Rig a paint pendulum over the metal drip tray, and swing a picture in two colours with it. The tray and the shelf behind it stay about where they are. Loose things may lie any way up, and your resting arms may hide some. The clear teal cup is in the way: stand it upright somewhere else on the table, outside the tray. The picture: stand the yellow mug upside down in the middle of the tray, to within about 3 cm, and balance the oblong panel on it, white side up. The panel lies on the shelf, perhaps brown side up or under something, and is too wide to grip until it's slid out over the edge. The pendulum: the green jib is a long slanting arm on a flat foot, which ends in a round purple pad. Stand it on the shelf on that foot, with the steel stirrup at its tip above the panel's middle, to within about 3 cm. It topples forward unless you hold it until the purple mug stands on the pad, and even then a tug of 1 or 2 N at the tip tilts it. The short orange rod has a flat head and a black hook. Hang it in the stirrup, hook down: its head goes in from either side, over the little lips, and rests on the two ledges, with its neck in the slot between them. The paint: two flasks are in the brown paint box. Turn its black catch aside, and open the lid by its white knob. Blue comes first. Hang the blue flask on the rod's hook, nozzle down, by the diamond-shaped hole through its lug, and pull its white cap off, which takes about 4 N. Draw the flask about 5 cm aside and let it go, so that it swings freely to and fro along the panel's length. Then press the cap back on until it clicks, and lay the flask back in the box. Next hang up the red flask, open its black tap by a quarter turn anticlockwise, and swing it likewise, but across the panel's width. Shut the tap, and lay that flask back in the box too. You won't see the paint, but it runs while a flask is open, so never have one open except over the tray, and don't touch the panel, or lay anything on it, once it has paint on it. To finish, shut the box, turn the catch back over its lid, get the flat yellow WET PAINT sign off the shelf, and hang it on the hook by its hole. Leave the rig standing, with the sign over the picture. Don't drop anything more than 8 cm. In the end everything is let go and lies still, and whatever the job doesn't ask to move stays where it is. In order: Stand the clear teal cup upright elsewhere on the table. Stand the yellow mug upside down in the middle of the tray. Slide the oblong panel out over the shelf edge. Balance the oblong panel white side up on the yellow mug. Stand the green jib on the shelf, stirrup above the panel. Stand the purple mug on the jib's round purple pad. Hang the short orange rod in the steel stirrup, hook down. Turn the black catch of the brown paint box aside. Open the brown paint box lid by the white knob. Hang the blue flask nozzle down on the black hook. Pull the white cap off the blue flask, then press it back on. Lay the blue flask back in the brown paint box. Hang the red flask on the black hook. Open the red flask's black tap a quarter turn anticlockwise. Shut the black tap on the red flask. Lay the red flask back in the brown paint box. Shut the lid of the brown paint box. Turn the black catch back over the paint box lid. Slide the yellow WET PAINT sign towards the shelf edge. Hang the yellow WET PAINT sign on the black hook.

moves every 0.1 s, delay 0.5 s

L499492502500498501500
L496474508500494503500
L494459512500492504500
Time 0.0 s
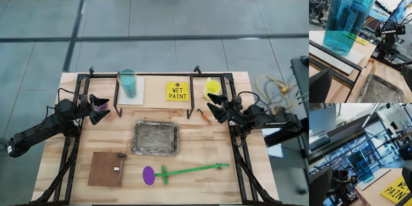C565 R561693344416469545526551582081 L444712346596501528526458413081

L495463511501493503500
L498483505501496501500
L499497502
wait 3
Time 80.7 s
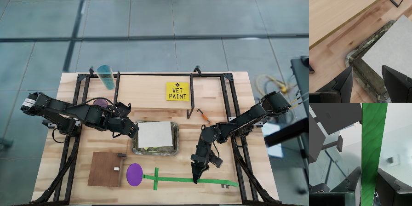C565 R539704256467504406469405507015 L471711326542583537575491435034

L487504508500495501500
L488503509500495500500
L488503508500496500500
L488504508500495500500
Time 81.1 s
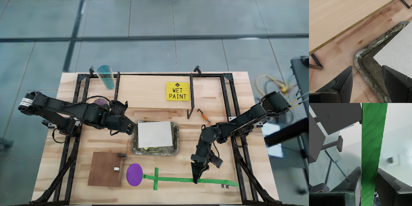C565 R539704256467504406469405507015 L466712329539583540580491440034

L487504508500495501500
L488504508500495501500
L488504508500495501500
L487504508500495500500
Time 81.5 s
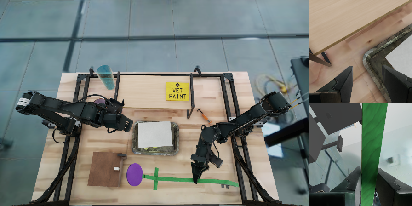C565 R539704256467504406469405507015 L462714332536583542584492446034

L487504507500495500500
L488504507500495500500
L488504507500495500500
L487505507500495501500
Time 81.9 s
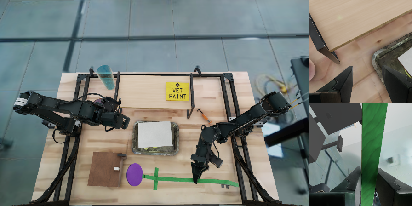C565 R539704256467504406469405507015 L457715335532584544587493451034

L487505507500495501500
L488504507501495500500
L488504507501495500500
L487504506500495500500
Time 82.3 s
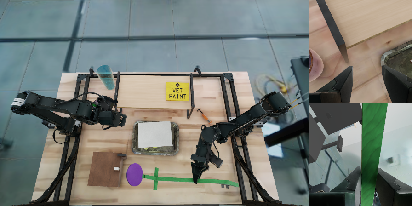C565 R539704256467504406469405507015 L452717338529584546590493457034

L486505506500495501500
L487504506500495500500
L487505506500495501500
L487505506501495500500
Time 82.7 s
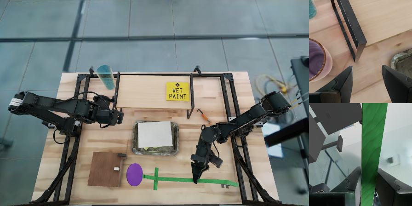C565 R539704256467504406469405507015 L447718341525584549593494463034

L487505506501495500500
L487504506501495500500
L488504506500495501500
L487505505500495501500
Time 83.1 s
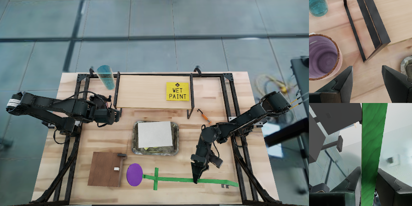C565 R539704256467504406469405507015 L442720343521584550595495470034

L487505505501495500500
L487505505501496500500
L492503503
L493503503500497500500
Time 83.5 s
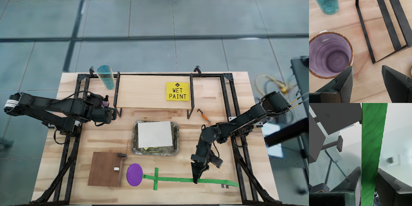C565 R539704256467504406469405507015 L437722346517583553597495476034

L492503503500496500500
L491504503500496500500
L492504503501497500500
L492503503501497500500
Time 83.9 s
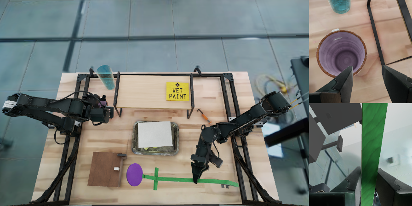C565 R539704256467504406469405507015 L432724347514583554598496482034

L493502503
L494502502500498500500
L495502502
L495502501500498500500
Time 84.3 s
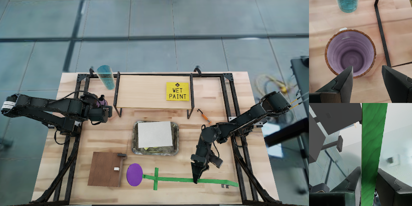C565 R539704256467504406469405507015 L429725348511583555599496486034

L495502501
L495502501500498500500
L496502502
L496502502501498500500
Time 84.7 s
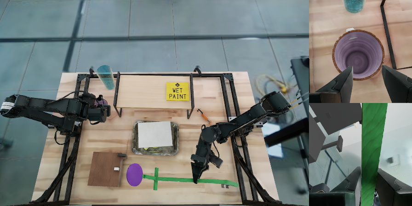C565 R539704256467504406469405507015 L426726349509583556599496489034

L495502502
L496501501501498500500
L495502501
L495502502500498500500
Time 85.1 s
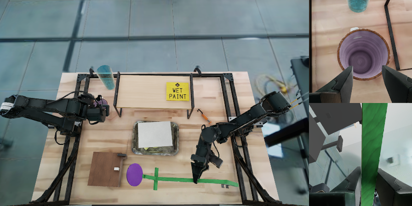C565 R539704256467504406469405507015 L424727350508583556600496491034

L495502502
L496502501500499500500
hold
hold
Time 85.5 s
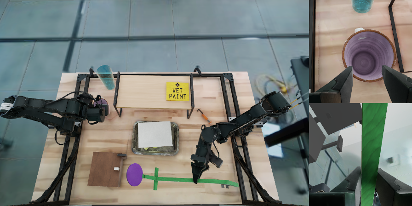C565 R539704256467504406469405507015 L422727350507582557600496494034

hold
hold
L498501501500499501500
L496501501500498501500
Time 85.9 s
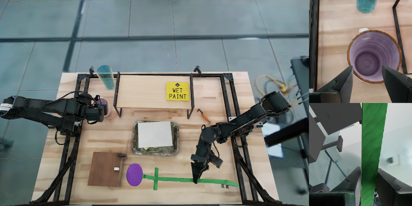C565 R539704256467504406469405507015 L421728351506582557600497495034

L496502501
L496502501501498500500
L495502501
L495502502500498500500
L495502502500498500500
L496502501
L498502500
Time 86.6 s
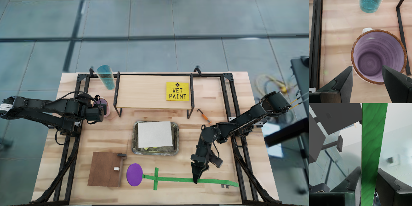C565 R539704256467504406469405507015 L419729351504582557600497497034

hold
hold
hold
R493499503500503498490
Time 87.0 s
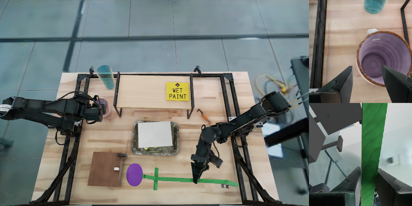C565 R539704256467504406469405507015 L417729352502582557600497500034

R476494512498510493490
R454486526495520486490
R437478543492530480490
R429474560489538477490
R430470578485543476490
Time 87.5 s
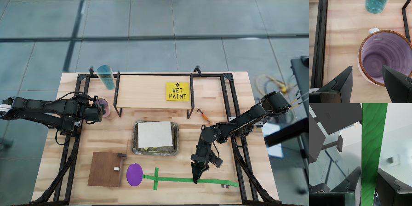C565 R539704256466504406469405507015 L417730352502582558600497500034

R438467593481546478490
R452465602478547481490
R469466604478546485490
R485469599479543489490
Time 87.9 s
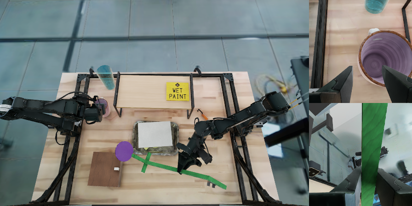C565 R520698268440508420455415525015 L417730352502582558600497500034

R497472585482537494490
R504478564487528497490
R505486538492517499490
R503495515497507499490
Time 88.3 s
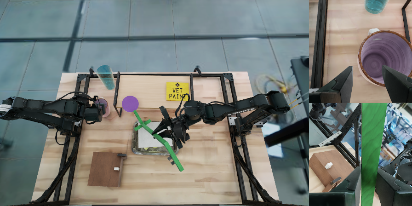C565 R496687306407518469465440572015 L417730352502582558600497500034

R501499502
R501499500
hold
hold
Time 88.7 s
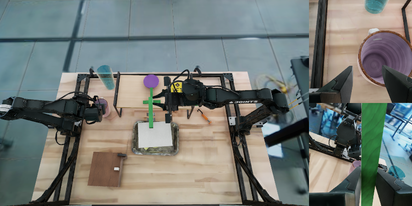C565 R495677337404524511500460592015 L417730352502582558600497500034

hold
R501502500
R502504500
R502505501500500501490
